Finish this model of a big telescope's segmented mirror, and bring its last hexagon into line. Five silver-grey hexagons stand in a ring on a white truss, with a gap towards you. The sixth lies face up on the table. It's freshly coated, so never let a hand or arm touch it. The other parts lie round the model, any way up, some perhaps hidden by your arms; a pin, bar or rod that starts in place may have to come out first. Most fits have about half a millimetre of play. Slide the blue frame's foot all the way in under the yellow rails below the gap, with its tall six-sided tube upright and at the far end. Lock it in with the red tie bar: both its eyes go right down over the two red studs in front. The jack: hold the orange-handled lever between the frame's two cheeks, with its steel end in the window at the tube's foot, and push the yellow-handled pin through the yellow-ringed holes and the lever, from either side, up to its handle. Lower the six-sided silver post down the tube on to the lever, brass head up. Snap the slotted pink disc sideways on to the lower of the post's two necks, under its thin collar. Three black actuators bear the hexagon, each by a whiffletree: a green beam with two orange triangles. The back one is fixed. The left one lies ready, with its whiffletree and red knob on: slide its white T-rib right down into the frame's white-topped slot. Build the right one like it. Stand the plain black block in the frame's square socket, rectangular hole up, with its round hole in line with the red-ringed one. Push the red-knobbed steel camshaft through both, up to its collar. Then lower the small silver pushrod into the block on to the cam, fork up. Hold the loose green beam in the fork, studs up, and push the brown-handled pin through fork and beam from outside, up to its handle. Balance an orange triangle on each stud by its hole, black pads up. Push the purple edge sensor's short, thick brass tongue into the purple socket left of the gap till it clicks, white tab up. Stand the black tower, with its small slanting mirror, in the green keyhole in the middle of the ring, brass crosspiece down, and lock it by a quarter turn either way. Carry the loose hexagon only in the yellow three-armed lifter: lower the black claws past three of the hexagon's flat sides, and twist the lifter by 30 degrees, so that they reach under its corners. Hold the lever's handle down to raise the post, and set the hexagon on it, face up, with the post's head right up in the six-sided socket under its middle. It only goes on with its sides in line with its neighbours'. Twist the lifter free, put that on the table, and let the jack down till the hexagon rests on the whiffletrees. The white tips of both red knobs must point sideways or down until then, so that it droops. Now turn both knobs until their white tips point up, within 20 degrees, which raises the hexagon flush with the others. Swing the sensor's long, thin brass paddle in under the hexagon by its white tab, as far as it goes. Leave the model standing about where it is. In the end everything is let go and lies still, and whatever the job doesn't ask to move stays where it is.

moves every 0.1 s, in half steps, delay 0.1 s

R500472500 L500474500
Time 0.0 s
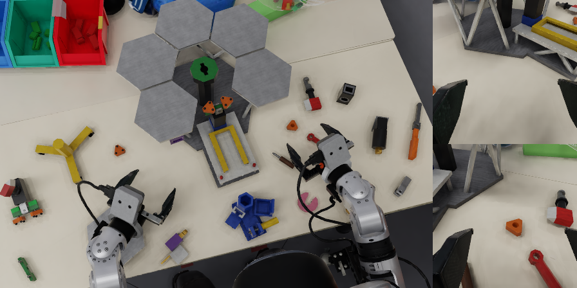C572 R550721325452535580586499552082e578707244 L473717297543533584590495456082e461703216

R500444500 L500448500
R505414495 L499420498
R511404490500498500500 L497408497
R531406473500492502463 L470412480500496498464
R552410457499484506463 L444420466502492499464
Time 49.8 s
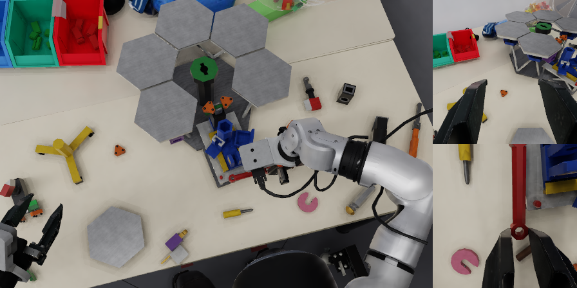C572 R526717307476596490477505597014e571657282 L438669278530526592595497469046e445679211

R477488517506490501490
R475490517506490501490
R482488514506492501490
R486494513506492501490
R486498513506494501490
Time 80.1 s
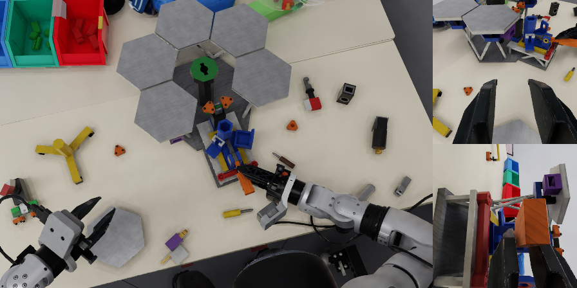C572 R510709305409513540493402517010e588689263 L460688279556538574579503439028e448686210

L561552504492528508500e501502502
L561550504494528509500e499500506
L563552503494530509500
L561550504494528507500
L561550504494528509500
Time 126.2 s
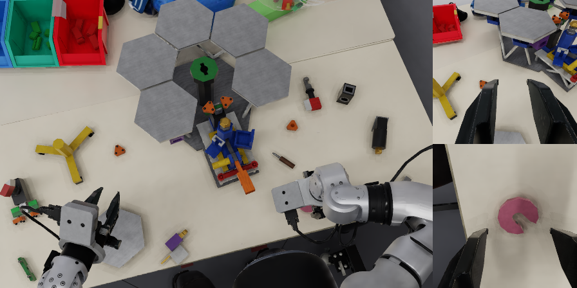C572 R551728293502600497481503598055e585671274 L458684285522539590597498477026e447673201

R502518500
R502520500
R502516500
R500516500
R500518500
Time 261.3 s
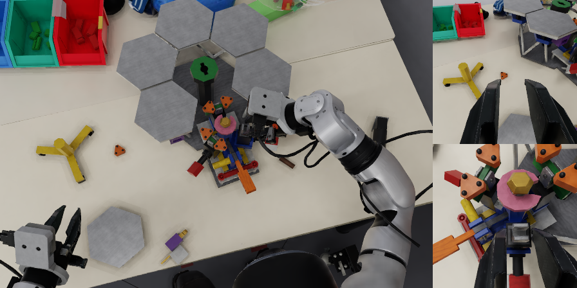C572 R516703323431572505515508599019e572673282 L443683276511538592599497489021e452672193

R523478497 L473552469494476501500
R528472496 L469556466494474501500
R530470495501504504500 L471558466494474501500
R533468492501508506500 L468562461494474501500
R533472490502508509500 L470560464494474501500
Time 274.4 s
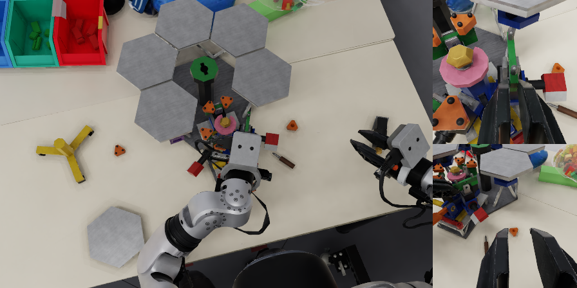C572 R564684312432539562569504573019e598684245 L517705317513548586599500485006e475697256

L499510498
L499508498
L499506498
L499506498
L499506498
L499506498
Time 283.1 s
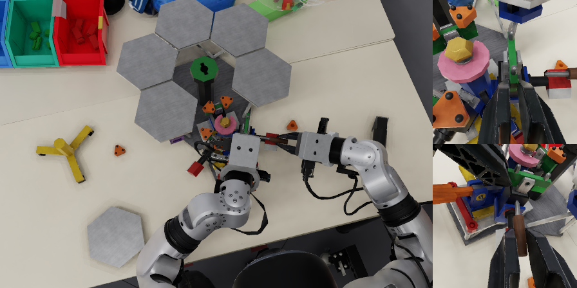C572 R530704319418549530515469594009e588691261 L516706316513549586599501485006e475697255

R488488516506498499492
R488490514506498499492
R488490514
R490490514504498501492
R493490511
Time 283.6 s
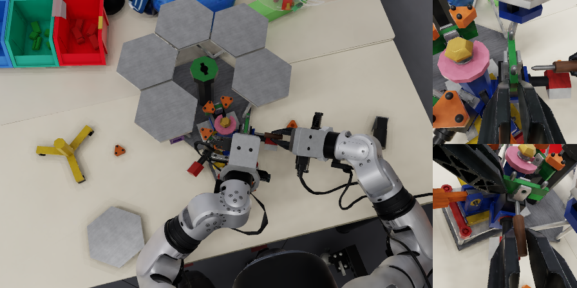C572 R527703321418549529513467594009e586691264 L516706316513549586599501485006e475697255

R498492508
R499490506
R499490506
R499488504
R499488504506498501492
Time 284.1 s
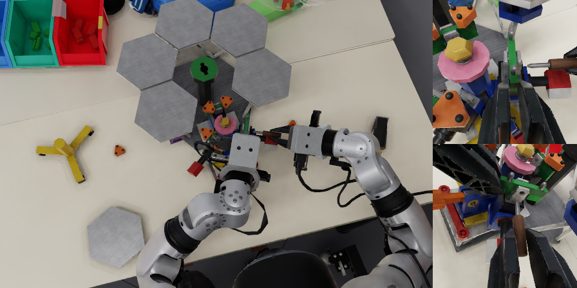C572 R527703321418549528513467594009e585691265 L516706316513549586599501485006e475697255

R501490504
R501492504
R501496502
hold
hold
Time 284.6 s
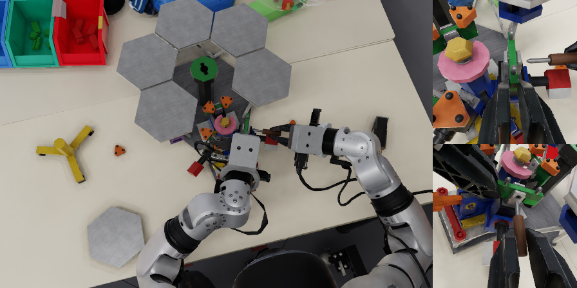C572 R527702322417548529513466593009e585690265 L516706316513549586599501485006e475697255

hold
R498500501
R495498503
R493500504
R491504502
R490506500
R490504500
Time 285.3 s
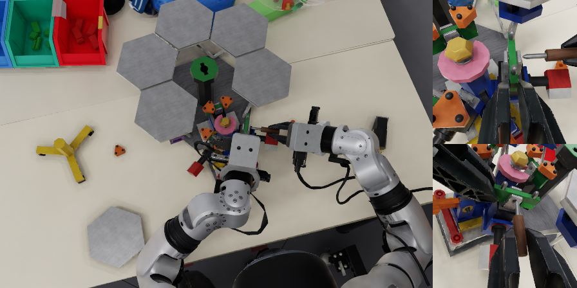C572 R526701323417548529513465593009e584690266 L516706316513549586599501485006e475697255

R485502501
R481502502
R484502500
R484502500
R482502500
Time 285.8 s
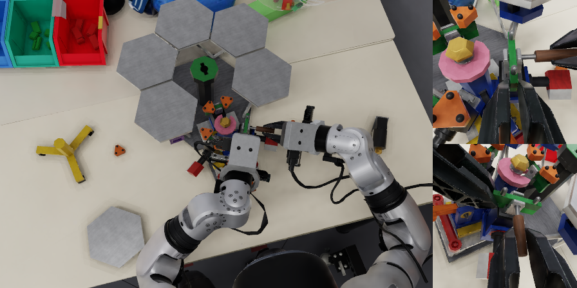C572 R523701323417548529513465593009e583690267 L516706316513549586599501485006e475697255

R484502500
R488502499
R490502498
R490502498
R490500500
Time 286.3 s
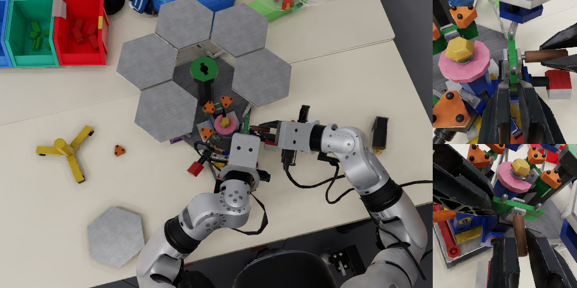C572 R521701324417548530513465593009e582691268 L516706316513549586599501485006e475697255

R490500498
R492502498
R494502499
R495500497
R497500497
R497500497
R497500497
R497500497
hold
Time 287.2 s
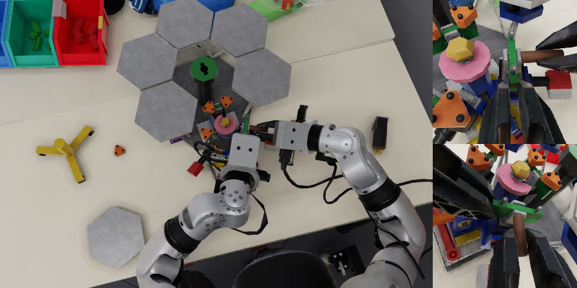C572 R520701324418548530513465593009e581691268 L516706316513549586599501485006e475697255

hold
hold
L500498500500500500514
L500500500500500500506
hold
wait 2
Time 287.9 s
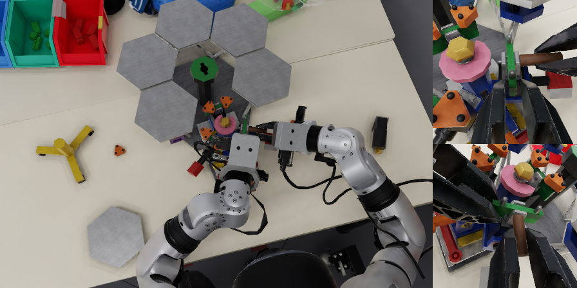C572 R520702323417548529512466593009e581691268 L516706316513549586599501485012e475697255

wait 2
L496490483
L494480464
L487474454
L478474454
R501500502500502498514 L472478462
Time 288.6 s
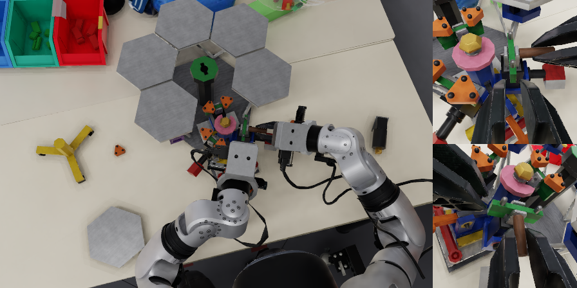C572 R520702323417548529512465593010e582691268 L513702309512548587599501485012e472698253

R501500502500502498506 L471482468
R518492494 L466484471500502500500
R536484486 L462484470
R544484488498504501500 L451478465502504499500e433474469
R539486491495506505500 L444474460e420462458
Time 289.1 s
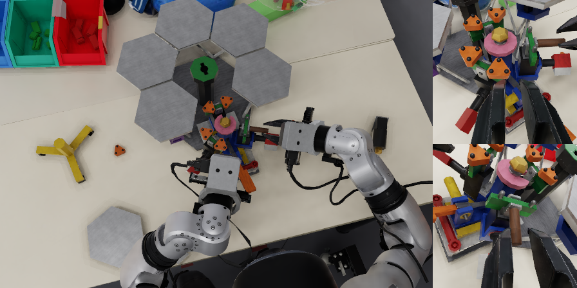C572 R526699323419549532515465592015e585690266 L502697303511547588599503485012e462693247

R530492495495506505500 L452476461
R534502502495512505521 L458476463501506494500
R539512508492520506521 L447476462501504494500e409394408
R547516511492524508512 L443472462502504492500
R544516513492526508500 L445470464504504491500
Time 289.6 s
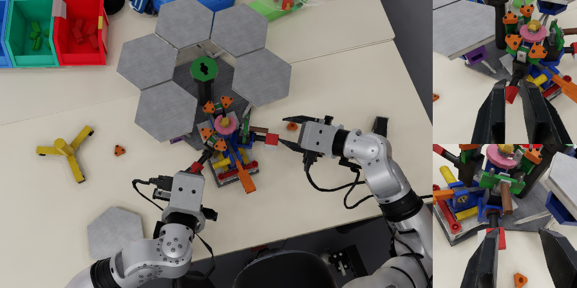C572 R535701323421547538526469591036e588690262 L489693295512547588599505484012e447680232

R540518512492526508500 L446466468507506489500
R538520511490526508500 L440452477514504495500
R533522510490526508500 L434432490523506499500
R531522510490526508500 L419428493526502504500
R529524507489526510500 L407454484515500508500
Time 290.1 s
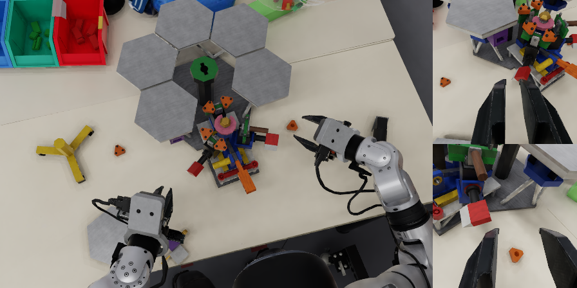C572 R544705326428546551545476586036e589693257 L478687287521543588598497478012e444672210

R527526507489526510500 L402476487509498506500
R523528506490528508500 L401488492505498503500
R519528505490526508500 L401496494504498501500
R518534502487530509500 L429502495
R517540504486536509500 L460504496
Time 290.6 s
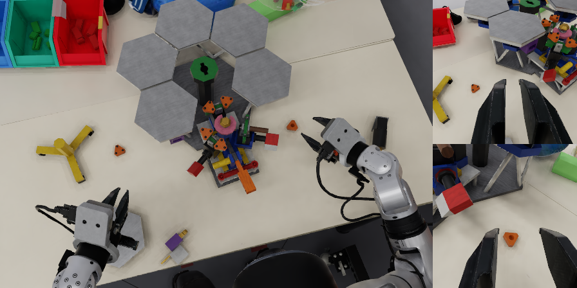C572 R550711327437545563564485575036e587697253 L460684285522537590597498477012e447680205

R512546501483538510500 L484502498
R508548500485538511500 L488502499
R501550496486536509500 L488502499
R495544495486532507500 L490502500
R491538494489524503500 L492502500
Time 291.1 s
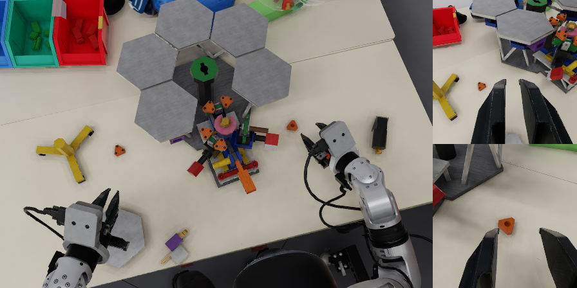C572 R552721327453547575584498554036e581703250 L459684285522537590597499477012e448680205

R489532493491518502500 L496502499
R487526493494514501500 L496500499
R487524493494512501500
R485522492493510502500
R485522492493508502500
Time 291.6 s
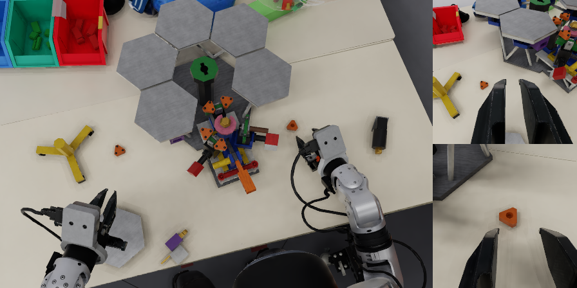C572 R551726327463549579591503541036e575707248 L459684285521538590598499478012e448680204

R486522490494508501500
R488518491496506501500
R488514491
R490508491
R492508492
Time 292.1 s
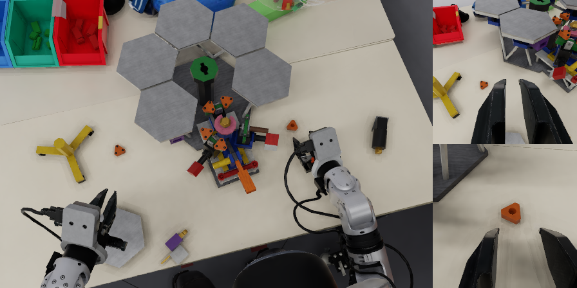C572 R551728326466550580593504537036e573709248 L459684285521538590597499478012e448680204

R490508491
R490508491
R491504494
R495502497
hold
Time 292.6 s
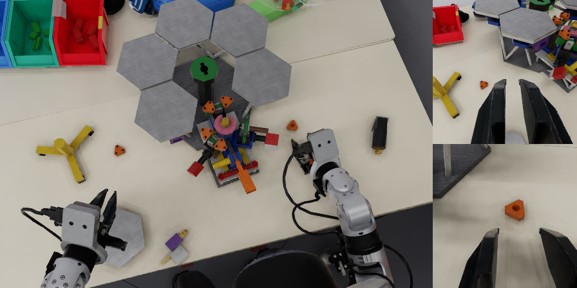C572 R550728325465551579592504538036e573709248 L459684285521538590597499478012e448680204

hold
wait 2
R494508515
R490516524
R491520529500500498500
R494516517
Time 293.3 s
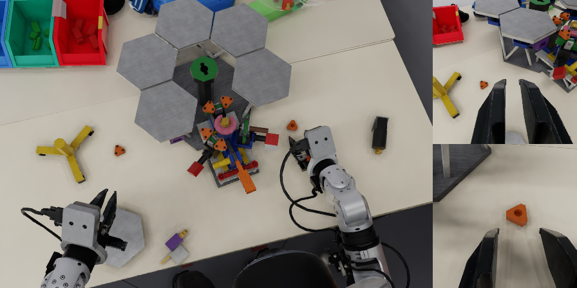C572 R548730328466551579593504538036e572709250 L459684285521538590597499478012e448680204

R494512515
R494510515
R494508517
R495508513
R495508513
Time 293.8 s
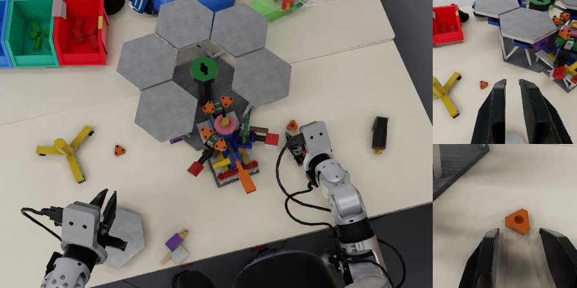C572 R547733331466551579593503538036e570708252 L459684285521538590597499478012e448680204

R492508515
R492506517
R495504511
R499502506502500500464
R498500501502500500464
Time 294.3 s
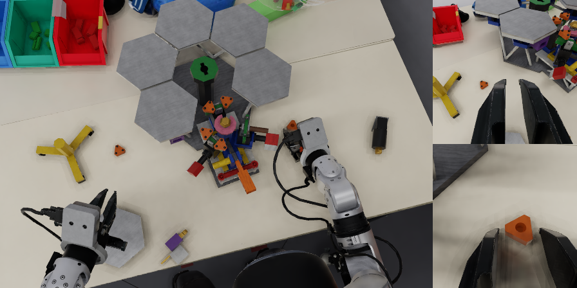C572 R547734334466551579593503538021e569708254 L459684285521538590597499478012e448680204

R498498501502500500479
R498498501500500500479
R500498502500500500479
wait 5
R503480497
R503460495500498500490
R512460478500484500490
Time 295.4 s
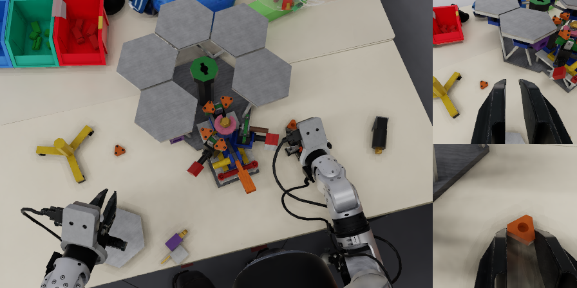C572 R547730333465551579592502539021e572707253 L459684285521538590597499478012e448680204

R520476462500470500490
R522488450498460501490
R521488447499458504490
R521488449501458504490
R525488448501460504490
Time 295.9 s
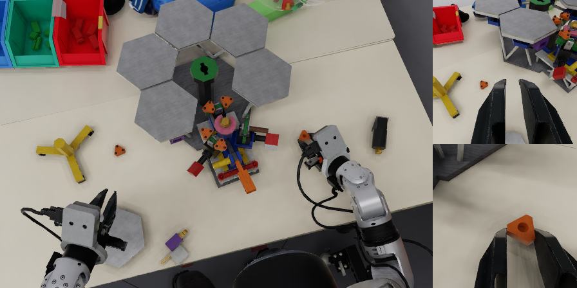C572 R552729324447553566579502561021e582703249 L459684285521538590597499478012e448680204

R526488451501460502490
R527490455501466502490
R522490470501476502490
R518494476501480502490
R519500480501484502490
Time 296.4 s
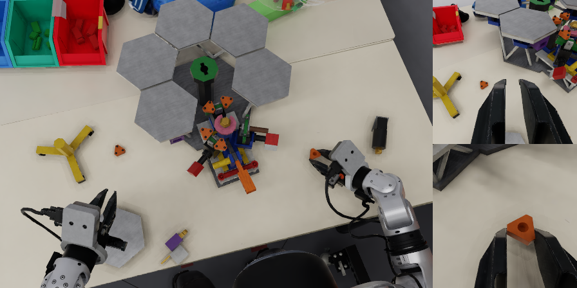C572 R555728315432553551561503579021e589698244 L459684285521538590597499478012e448680204

R521504480500486500490
R517502488500490500490
R515506496
R513510499
R510514500
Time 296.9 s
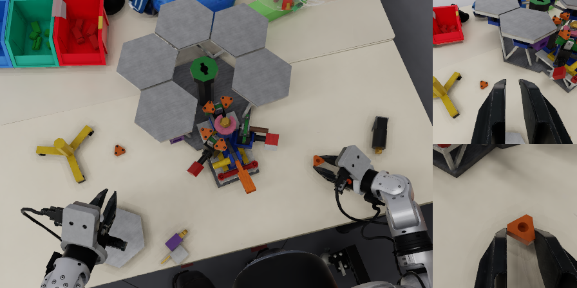C572 R557730313427552545554504584021e590697244 L459684285521538590597499478012e448680204

R506518499
R506514499
R508508500
R508504502
R508502502
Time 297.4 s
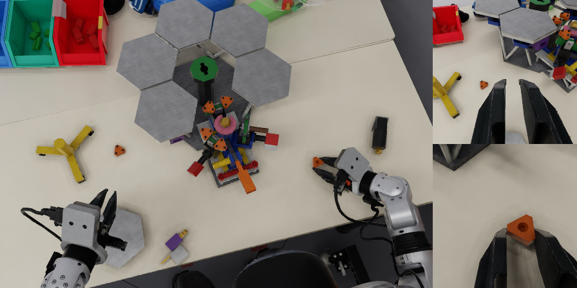C572 R556732313427552545554504584021e590698243 L459684285521538590597499478012e448680204

R506500499
R506500499
R506498499
R504498501
hold
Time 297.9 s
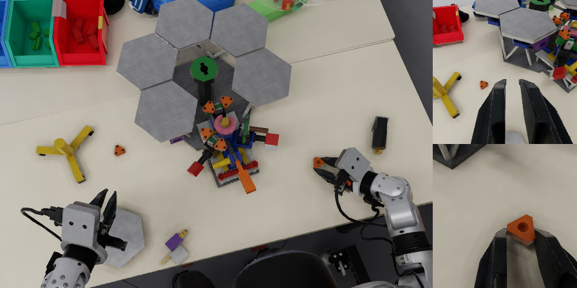C572 R557732313428552545555504583021e590698243 L459684285521538590597499478012e448680204

hold
hold
R500506500
R500510500501500502490
R502516500
R500518500
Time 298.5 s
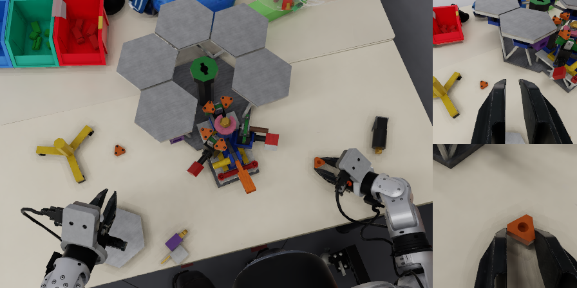C572 R558733313427551546555504583021e590698243 L459684285521538590597499478012e448680204

R498512500
R498506500
R498504500
R498504500
R498504500
R498504500
R498504500
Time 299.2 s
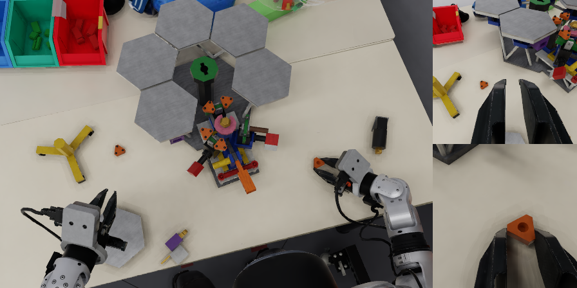C572 R557734313427551546555503583021e589699243 L459684285521538590597499478012e448680204

R500504498
R500504498
R500504498
R500500500
hold
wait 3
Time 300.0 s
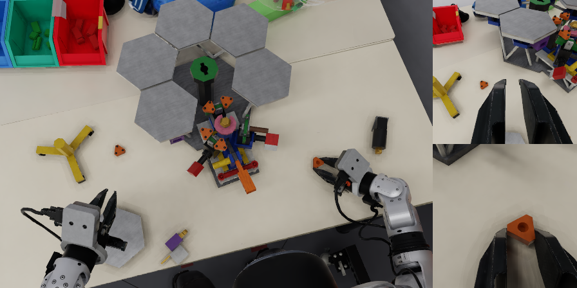C572 R557734313427551546555503583021e589699244 L459684285521538590597499478012e448680204

R500500500500500500514
R500500500502500500510
R500500500502500500507
hold
hold
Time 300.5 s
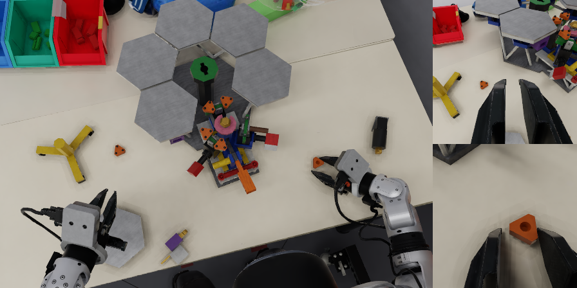C572 R557734313427551545554504584031e589699243 L459684285521538590597499478012e448680204

hold
R516488492
R529478482
R532462477499500498500
R524448477499498498500
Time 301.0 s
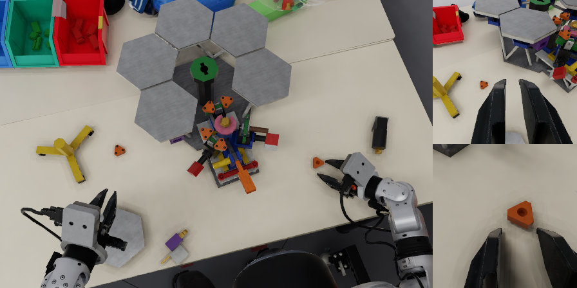C572 R562733310429553546556504583031e592696241 L459684285521538590597499478012e448680204

R512430476493498488506
R502420474488498481506
R492430482484500473500
R488450489480500472500
R491468496477502470500
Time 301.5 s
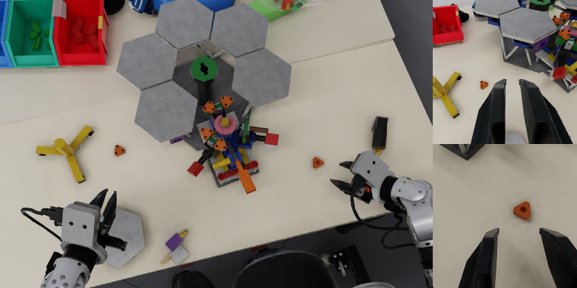C572 R564719305440571538555502583036e598685243 L459684285521538590597499478012e448680204

R494480499477502470500
R494490499475504469500
R495496497473504467500
R496504501473504467500
R497516503472504464500
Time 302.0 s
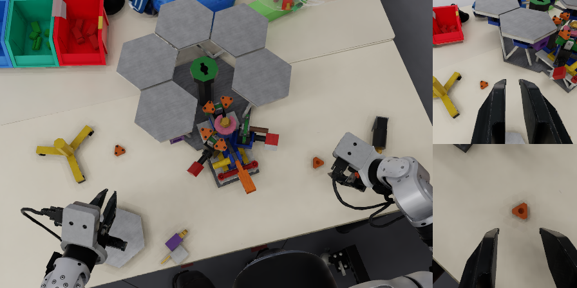C572 R562714307458586528555500583036e597677255 L459684285521538590597499478012e448680204

R501530506474504471500
R507538506479506478500
R508536508485506484500
R505524514493504488500
R503514515496502491500
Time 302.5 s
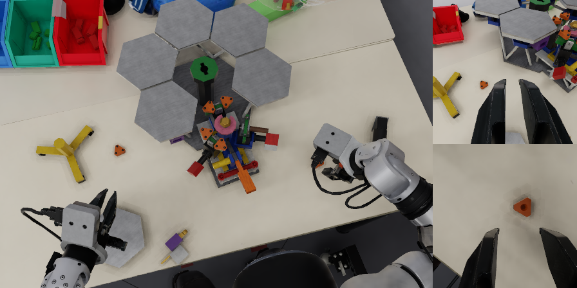C572 R561720308472595516557503582036e592674266 L459684285521538590597499478012e448680204

R503512515496502493500e487488518
R500510516498502493500e487488518
R497510514495502495500
R498508510
R498502508
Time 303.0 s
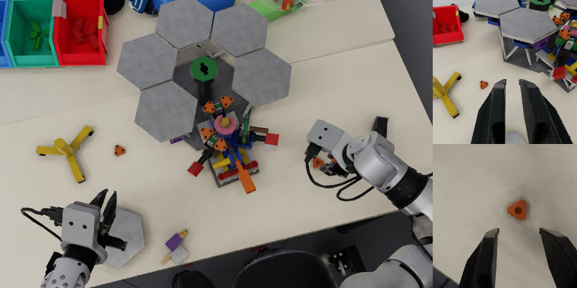C572 R561723310477597512557503582036e589673269 L459684285521538590597499478012e448680204

R501498506
R500494508
R498492510
R498492508
R498494508
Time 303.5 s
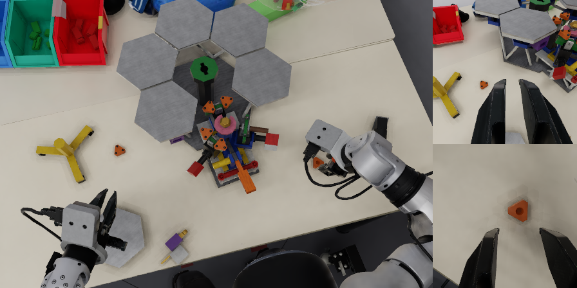C572 R561723310478597512557503582036e589673270 L459684285521538590597499478012e448680204

R499496504
R499496504
R500496502
hold
hold
